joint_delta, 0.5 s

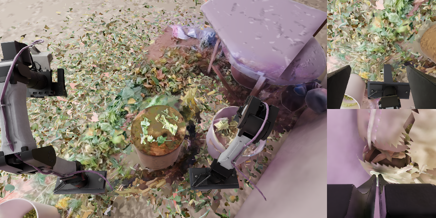R joints -33 110 50 -8 14 109, 323 -529 249, 18 -41 -89, -54 72 -44, 2. L joints 12 85 111 -87 5 9, 274 360 602, 50 2 -87, 2 -100 -1, 87. Camera -162 -48 1218, 50 -3 -86, -3 -100 2

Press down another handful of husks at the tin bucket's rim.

R486525489490515492499
